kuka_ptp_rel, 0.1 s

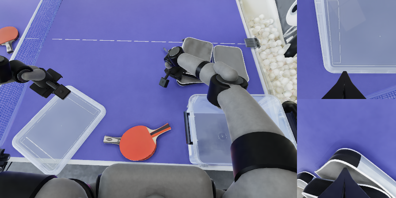R joints -61 5 -77 -42 -37 -10 -80, 521 -138 42, -5 -47 -88, 65 66 -39, 0. L joints -84 78 -93 -86 -10 -30 -56, 338 411 188, 1 0 -100, -87 50 -1, 0. Camera 49 12 775, 42 2 -91, 4 -100 0

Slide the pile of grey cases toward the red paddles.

R: PTP_REL {A1 0.42, A2 -1.61, A3 -0.56, A4 -0.55, A5 0.18, A6 6.01, A7 -0.28}
